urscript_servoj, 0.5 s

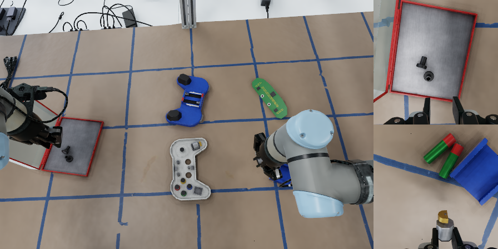R joints 93 -89 138 -145 -84 77, 384 -193 66, 9 10 -99, -96 -27 -12, 19. L joints -68 -87 -123 -60 90 21, 441 404 152, 0 0 -100, 1 -100 0, 30. Camera 171 -12 823, 42 4 -91, -3 -100 -6
servoj([1.6278, -1.5565, 2.4044, -2.5236, -1.4690, 1.3443]) # right
rq_move(199) # right
servoj([-1.1945, -1.5251, -2.1387, -1.0558, 1.5675, 0.3611]) # left
rq_move(169) # left

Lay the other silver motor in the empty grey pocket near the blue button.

servoj([1.9129, -1.4436, 2.3627, -2.6546, -1.4132, 1.9986]) # right
rq_move(255) # right
